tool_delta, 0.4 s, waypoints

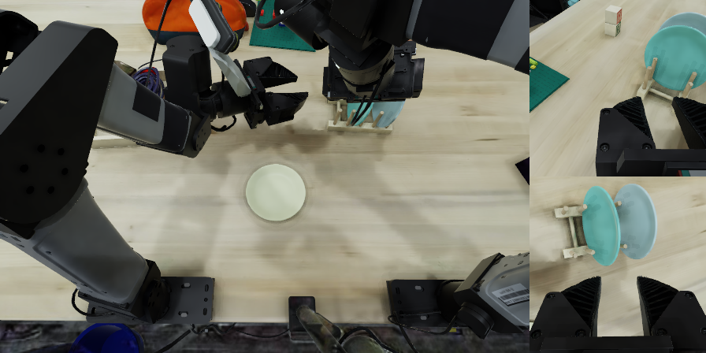R 168 376 286, 40 84 37, 92 -34 -21, 40. L 54 429 345, 89 23 40, 42 -4 -91, 37. Camera 530, -1 93 36, 100 1 0

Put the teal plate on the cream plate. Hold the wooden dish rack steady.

R508486496499495504499 L486504550476500508499
